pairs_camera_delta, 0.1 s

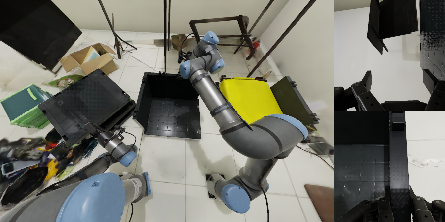R 81 -258 716, -46 33 82, 9 -90 42, 26. L -431 64 518, -78 -62 11, -16 36 92, 78. Camera 865, 0 -42 -91

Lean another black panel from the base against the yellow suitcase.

R: position x=+0 y=-3 z=-4 grip=-26 | L: rotation rx=+0.0 ry=-0.1 rz=+0.0 grip=+1
